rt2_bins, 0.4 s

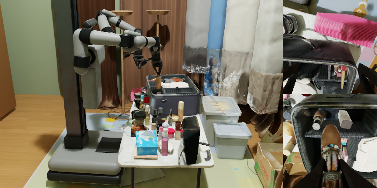R 405 169 283, 16 2 -99, -17 99 -1, 24. L 240 409 263, 1 0 -100, -26 97 -1, 90. Camera 494 -1752 829, -10 93 -34, 99 11 0

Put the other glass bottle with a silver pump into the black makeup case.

0 127 129 72 128 128 128 205 128 128 128 128 128 128 1
